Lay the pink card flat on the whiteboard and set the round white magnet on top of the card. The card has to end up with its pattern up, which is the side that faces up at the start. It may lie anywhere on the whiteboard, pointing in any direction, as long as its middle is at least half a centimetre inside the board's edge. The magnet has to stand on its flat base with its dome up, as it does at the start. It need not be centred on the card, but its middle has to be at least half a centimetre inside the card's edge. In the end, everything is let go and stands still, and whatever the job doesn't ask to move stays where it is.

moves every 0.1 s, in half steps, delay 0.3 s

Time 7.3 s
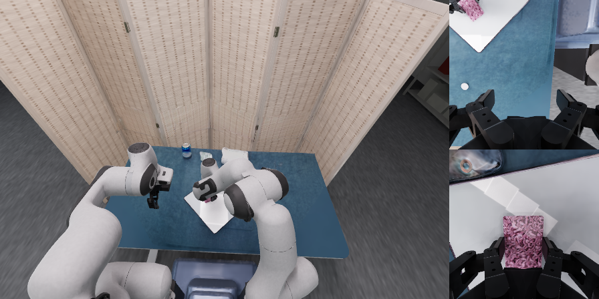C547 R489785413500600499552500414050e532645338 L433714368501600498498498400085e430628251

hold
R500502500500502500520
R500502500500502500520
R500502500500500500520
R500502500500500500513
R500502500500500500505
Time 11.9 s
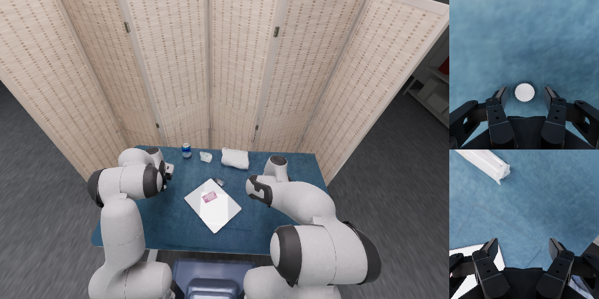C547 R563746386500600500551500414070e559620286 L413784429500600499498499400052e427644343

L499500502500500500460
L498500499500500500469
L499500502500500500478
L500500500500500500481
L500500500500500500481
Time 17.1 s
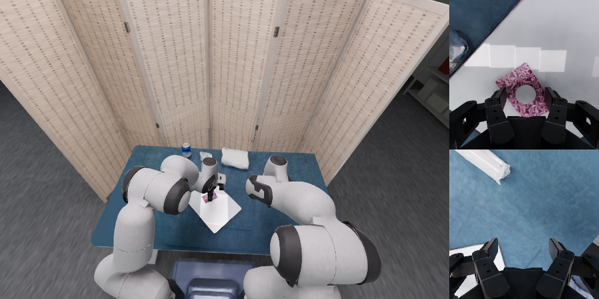C547 R563746386500600500551500414070e559620286 L489783414500600500498500400057e452641336

L501428496
L501426496
L501440496
L501454496
L502482497
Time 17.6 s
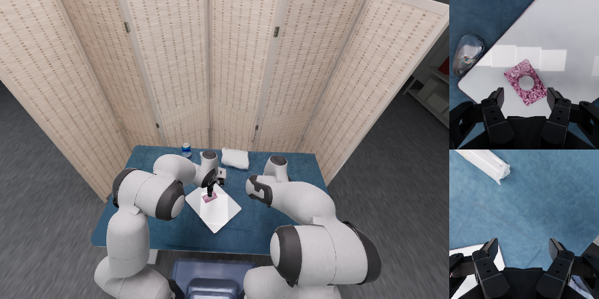C547 R563746386500600500551500414070e559620286 L489769414500600501498501400060e450635329

L502496497
hold
hold
hold
hold
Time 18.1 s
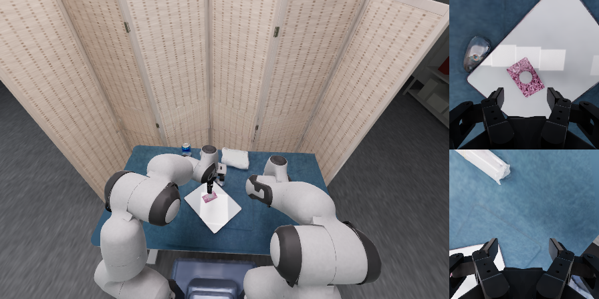C547 R563746386500600500551500414070e559620286 L488761414500600500498500400060e448632325

hold
hold
hold
hold
hold
hold
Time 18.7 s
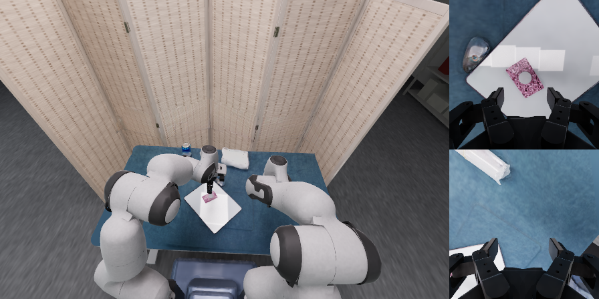C547 R563746386500600500551500414070e559620286 L489761414500600500498500400060e448632325

hold
hold
hold
hold
hold
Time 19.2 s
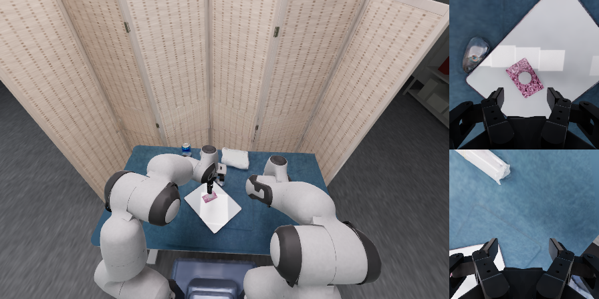C547 R563746386500600500551500414070e559620286 L489761414500600500498500400060e448632325

hold
hold
hold
hold
hold
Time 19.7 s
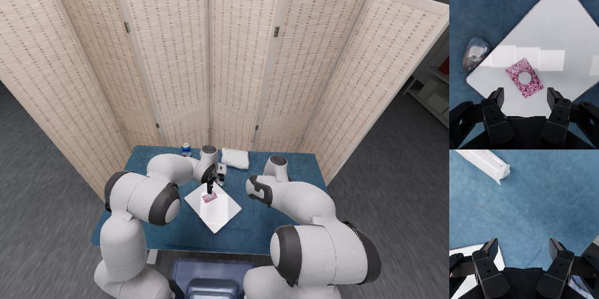C547 R563746386500600500551500414070e559620286 L489761414500600500498500400060e448632325

done
